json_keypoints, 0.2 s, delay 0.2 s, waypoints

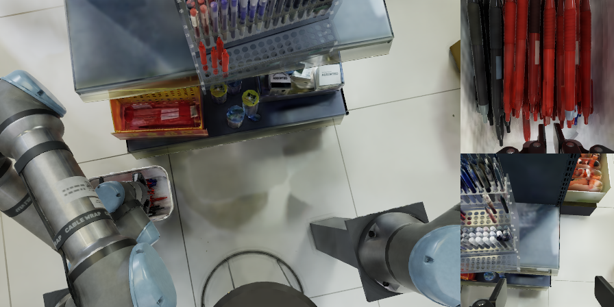R 381 -359 948, 47 0 -88, 3 -100 2, 88. L 266 243 77, 5 -11 -99, 100 -5 5, 12. Camera 157 -3 1292, 14 -4 -99, -23 -97 0
{"right": {"points": [324.6, -359.1, 1054.0, 379.5, -305.7, 947.1, 382.2, -413.2, 948.9]}, "left": {"points": [260.6, 256.7, 196.3, 282.2, 242.3, 78.0, 250.3, 243.8, 76.3]}}

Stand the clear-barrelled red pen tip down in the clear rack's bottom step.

{"left": {"points": [260.6, 256.4, 189.0, 282.0, 241.4, 70.8, 250.3, 242.9, 69.1]}}
